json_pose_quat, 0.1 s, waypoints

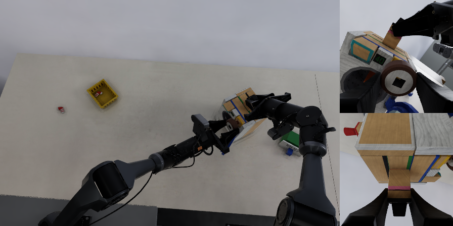R 438 -301 234, 60 36 -72, -52 85 0, 31. L 363 -234 174, 51 -86 0, -75 -44 50, 51. Camera 71 -36 966, 39 2 -92, 6 -100 0
{"right": {"position": [0.438, -0.301, 0.234], "rotation": [0.363, -0.251, 0.892, 0.101], "gripper": 0.031}, "left": {"position": [0.363, -0.234, 0.174], "rotation": [0.496, 0.684, -0.182, 0.503], "gripper": 0.051}}

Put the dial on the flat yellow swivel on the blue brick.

{"right": {"position": [0.439, -0.301, 0.234], "rotation": [0.363, -0.254, 0.891, 0.100], "gripper": 0.000}, "left": {"position": [0.365, -0.233, 0.175], "rotation": [0.494, 0.685, -0.179, 0.506], "gripper": 0.010}}
